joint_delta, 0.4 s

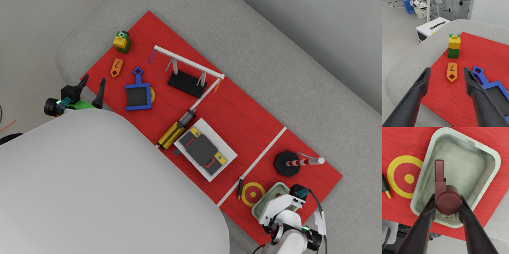R joints -11 -36 10 -8 36 5 75, 249 -229 54, 25 9 -96, 35 -94 1, 24. L joints 35 35 -5 -27 -47 43 -19, 164 307 114, 83 50 -26, 52 -85 0, 40. Camera 168 -14 795, 11 11 -99, 69 -72 0

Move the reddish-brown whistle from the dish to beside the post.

R465480611418511508518476 L500500500500500500500501
